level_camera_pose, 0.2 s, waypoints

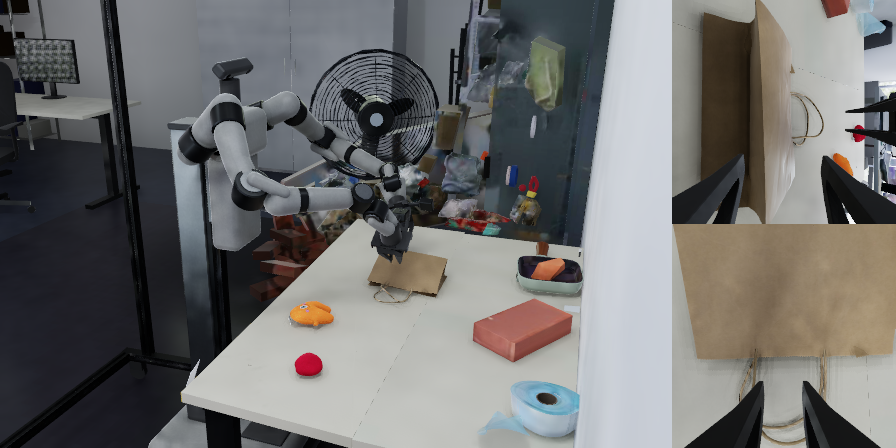R 167 712 1662, 19 87 45, 92 -1 -39, 24. L 214 706 1846, 14 50 -85, -23 -82 -52, 50. Camera 822, 0 34 94, 100 0 0
R542678666519587545592499461024 L554677712514550415477418448050

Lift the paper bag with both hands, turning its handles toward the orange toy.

R542680665519587545592500461024 L554678711514550415477418448050
